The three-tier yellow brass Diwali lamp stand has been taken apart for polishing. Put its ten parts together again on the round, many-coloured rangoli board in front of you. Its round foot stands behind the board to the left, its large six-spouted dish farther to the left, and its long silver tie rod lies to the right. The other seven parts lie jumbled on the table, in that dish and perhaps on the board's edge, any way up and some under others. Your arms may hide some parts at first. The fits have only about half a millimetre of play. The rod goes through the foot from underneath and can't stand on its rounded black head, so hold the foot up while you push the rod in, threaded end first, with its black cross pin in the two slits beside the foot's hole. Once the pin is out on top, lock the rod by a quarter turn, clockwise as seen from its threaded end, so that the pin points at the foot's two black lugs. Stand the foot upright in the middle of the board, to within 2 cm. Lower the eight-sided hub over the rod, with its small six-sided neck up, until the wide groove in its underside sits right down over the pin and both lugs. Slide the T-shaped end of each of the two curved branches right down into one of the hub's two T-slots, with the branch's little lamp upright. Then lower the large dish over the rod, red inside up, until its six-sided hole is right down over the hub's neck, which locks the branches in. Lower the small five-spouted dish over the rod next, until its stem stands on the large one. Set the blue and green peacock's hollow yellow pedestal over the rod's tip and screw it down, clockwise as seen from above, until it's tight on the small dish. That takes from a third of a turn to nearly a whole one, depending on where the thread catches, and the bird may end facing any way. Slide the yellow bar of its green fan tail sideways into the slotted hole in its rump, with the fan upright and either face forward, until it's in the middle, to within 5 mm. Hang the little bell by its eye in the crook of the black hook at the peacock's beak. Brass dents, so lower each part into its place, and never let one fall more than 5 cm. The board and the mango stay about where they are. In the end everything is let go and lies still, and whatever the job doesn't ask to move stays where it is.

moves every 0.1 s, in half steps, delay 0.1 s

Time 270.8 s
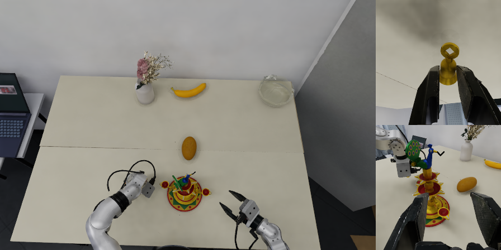C563 R528728295426516565566501575045e571701224 L437767316462591518454498411016e431710271

L561494448491492456490
L565496442490492454490
L569494440490492452490
L570494442490492452490
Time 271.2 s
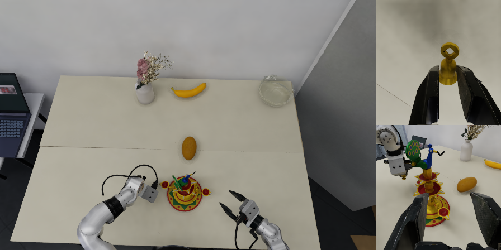C563 R528728295426516565566501575045e571701224 L445765307484598512460504408016e426708267

L570492442490492452490
L568492443490492452490
L570490444490492452490
L570490444490492452490
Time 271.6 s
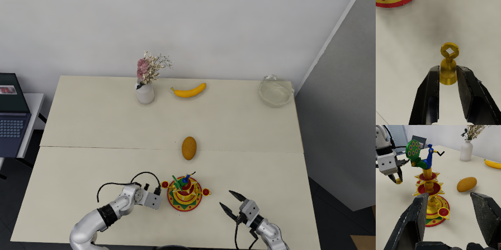C563 R528728295426516565566501575045e571701224 L456764298511599506468509406016e421708262

L576492448490492452490
L581496450490492452490
L558498468494494468490
L558500473493494471490
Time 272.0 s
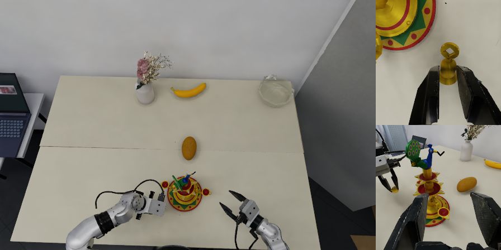C563 R528728295426516565566501575045e571701224 L467763290536593502476511403016e419711259

L569504473494494468490
L562506471493494471490
L565506474493494471490
L572508476491494467490
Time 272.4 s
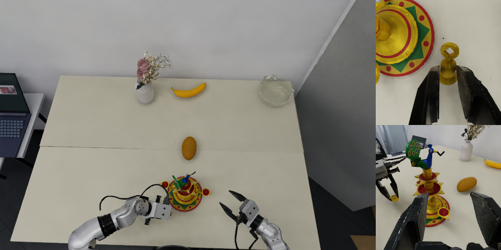C563 R528728295426516565566501575045e571701224 L477763286551586501483512402017e419715259

L570508476492496469490
L571506478494494468490
L577506478493492466490
L570506476492494469490
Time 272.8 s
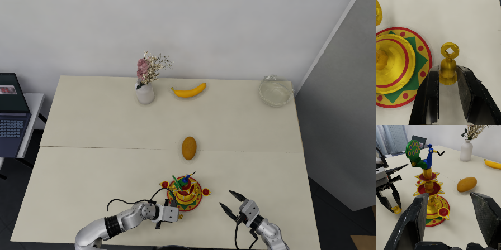C563 R528728295426516565566501575045e571701224 L489765283566575500488510401017e422721260

L569506479492494469490
L575506477493492466490
L570506476494494468490
L568506477494494468490
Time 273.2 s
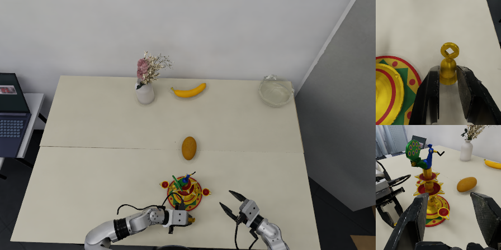C563 R528728295426516565566501575045e571701224 L502766280579562500495507400017e426730260

L574506475493494466490
L570506475492494469490
L559506476493494472490
L551508477495496476490
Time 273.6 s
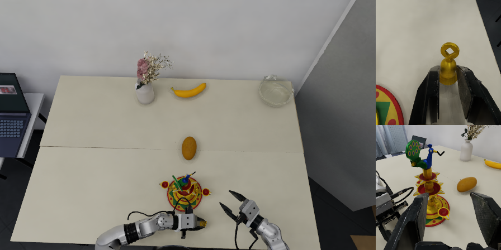C563 R528728295426516565566501575045e571701224 L514768277588547502500504400017e432739258

L547506477496498478490
L536504482497498482490
L525508482497500488490
L517514483496502491490
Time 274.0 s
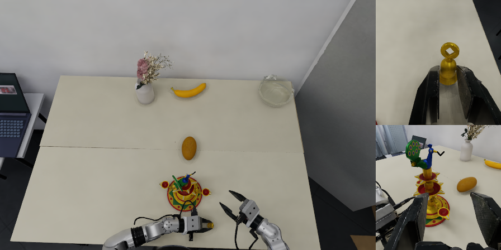C563 R528728295426516565566501575045e571701224 L520770276592538504504503400017e437743256

L514514481497502493490
L512514482497502493490
L513510480497504493490
L512506480498504494490
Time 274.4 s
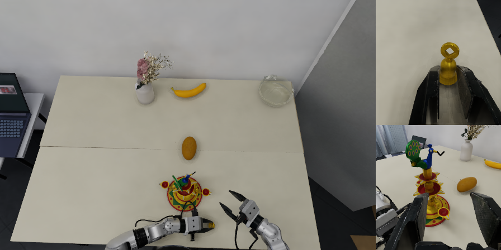C563 R528728295426516565566501575045e571701224 L521773277593536506506503400017e438745255

L511500478498504494490
L509496479498504494490
L511500478496504495490
L511506478496504495490
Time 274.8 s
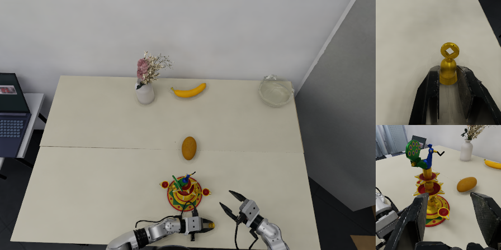C563 R528728295426516565566501575045e571701224 L521774277593536506505503400017e439746254

L509506479496504495490
L507504480496504495490
L506504478495504498490
L506502478
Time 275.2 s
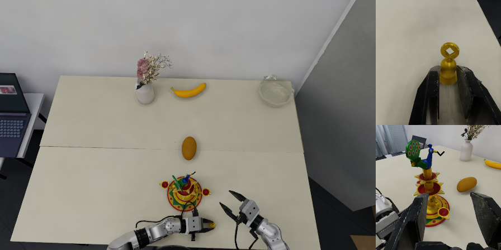C563 R528728295426516565566501575045e571701224 L522775277594534506505503400017e440746254

L506502478
L506502478
L506502483
L502502488
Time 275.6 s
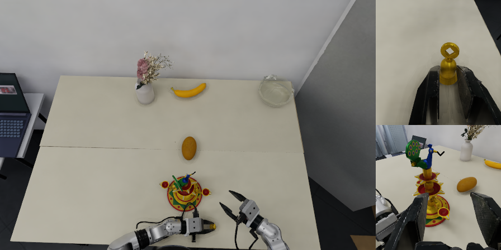C563 R528728295426516565566501575045e571701224 L523775275594534505504502400017e440746254

L502502493
L500502496
hold
hold
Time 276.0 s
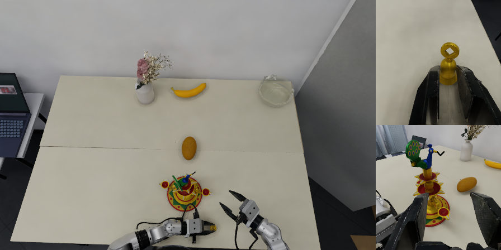C563 R528728295426516565566501575045e571701224 L523775274594533504504501400017e440747254

L499502498500500500514
L499502498500500500512
L500500500500500500509
L502492506
L502492506
